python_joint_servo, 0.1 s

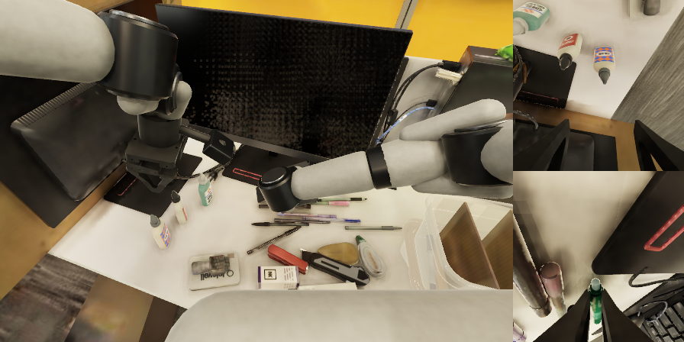R joints -59 12 -94 -90 -21 85 -53, 486 -79 12, 34 -43 -84, 94 12 32, 9. L joints -116 59 -108 -123 18 47 -64, 360 224 219, 1 26 -97, -100 3 0, 55. Torso joints 560. Base. Camera 61 60 538, 69 0 -72, 0 -100 0
right.servo_j([-1.033, 0.202, -1.640, -1.573, -0.367, 1.477, -0.925])
right.gripper.move(0.009)
left.servo_j([-2.018, 1.021, -1.886, -2.140, 0.319, 0.826, -1.124])
left.gripper.move(0.055)
torso.move(0.560)
base.move(0.000, 0.000, 0.000)

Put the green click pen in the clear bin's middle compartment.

right.servo_j([-1.044, 0.207, -1.644, -1.593, -0.365, 1.479, -0.931])
right.gripper.move(0.003)
left.gripper.move(0.056)
